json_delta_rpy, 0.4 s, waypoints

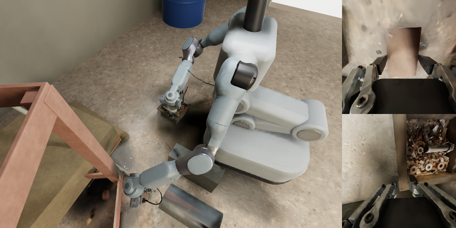R 290 73 84, -1 -16 -99, -25 -95 16, 24. L 294 603 22, 4 -13 -99, 95 30 0, 76. Camera 59 737 1158, 21 -53 -82, -93 -36 0

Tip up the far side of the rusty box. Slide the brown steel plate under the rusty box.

{"right": {"position": {"x": -1.9, "y": -0.7, "z": 0.0}, "rotation": {"roll": 0.0, "pitch": -0.6, "yaw": 0.2}, "grip": 0.00}, "left": {"position": {"x": 8.1, "y": -104.1, "z": 0.0}, "rotation": {"roll": -0.2, "pitch": -0.1, "yaw": -17.8}, "grip": 0.35}}
